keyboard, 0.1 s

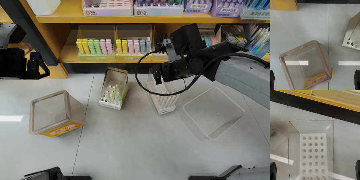R 127 402 354, -17 81 55, 96 0 29, 98. L -299 282 249, 0 88 47, 100 -1 2, 98. Camera 581, 0 83 56, 100 0 0

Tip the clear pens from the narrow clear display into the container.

-
